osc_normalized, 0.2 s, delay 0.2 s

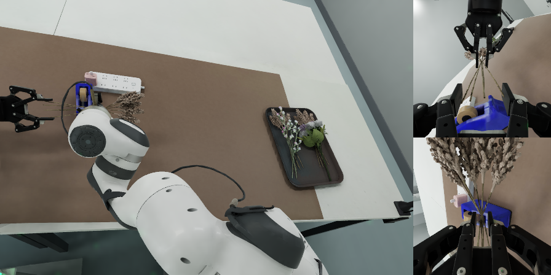R 476 119 128, 73 8 -68, -68 -8 -73, 21. L 460 259 127, 12 -99 0, -71 -8 -70, 56. Camera -36 -5 851, 49 -27 -82, -8 -96 27

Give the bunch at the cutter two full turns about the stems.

[0.000, -0.004, -0.004, -0.003, 0.002, -0.002, 1.00, -0.005, 0.055, -0.002, 0.003, -0.043, 0.009, -0.99]
